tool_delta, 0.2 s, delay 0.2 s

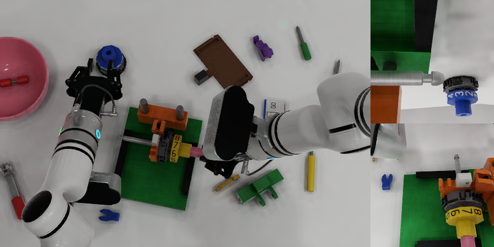R 37 965 254, -48 87 10, 20 0 98, 14. L -141 950 398, 7 50 86, -100 0 8, 29. Camera 1035, 0 95 30, 100 0 0

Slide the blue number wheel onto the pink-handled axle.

R500500500500500500486 L513497525501500500499
